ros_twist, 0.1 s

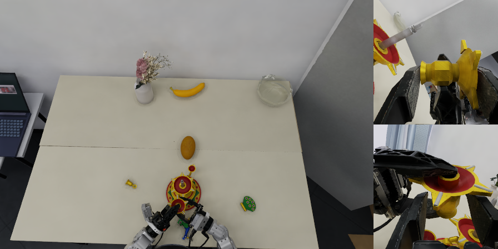R 242 8 155, 48 86 18, 80 -51 30, 41. L 241 16 158, 71 -67 22, -43 -15 89, 51. Camera 72 -42 1107, 46 3 -89, 3 -100 -2

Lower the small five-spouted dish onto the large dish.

right_twist: {linear: {x: -0.004, y: -0.002, z: -0.003}, angular: {x: 0.00, y: 0.00, z: 0.00}}
right_gripper: {position: 0.040}
left_twist: {linear: {x: 0.000, y: 0.000, z: 0.000}, angular: {x: 0.00, y: 0.00, z: 0.00}}
left_gripper: {position: 0.011}
